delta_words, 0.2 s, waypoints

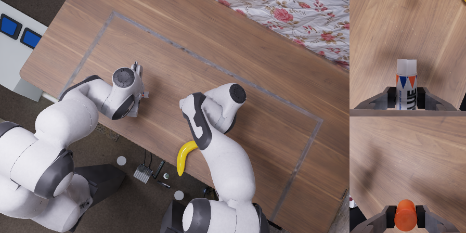R 95 1292 200, -40 92 -2, 91 40 3, 26. L -149 1284 254, 4 100 1, -11 2 -99, 26. Camera 1390, 0 99 12, 100 0 0

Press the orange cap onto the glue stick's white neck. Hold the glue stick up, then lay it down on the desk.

R left 18 up 30 away 1 tipaway 1 cw 1 tipleft 13 close 26 L right 21 up 32 near 14 tipnear 1 cw 1 tipright 6 close 26
